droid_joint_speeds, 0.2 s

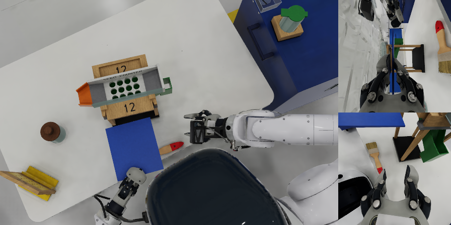R joints -72 -17 41 -127 -56 2 12, 328 -127 162, 55 64 -53, 82 -53 21, 50. L joints 106 -61 -82 -110 159 15 46, 279 81 194, 44 -90 -1, -2 0 -100, 4. Camera 195 26 1299, 17 -11 -98, -52 -85 0

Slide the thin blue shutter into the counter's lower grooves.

[0.01, 0.03, 0.05, 0.06, 0.29, -0.15, 0.00, 0.57, -0.05, 0.03, 0.06, -0.10, 0.01, -0.10, -0.05, 1.00]
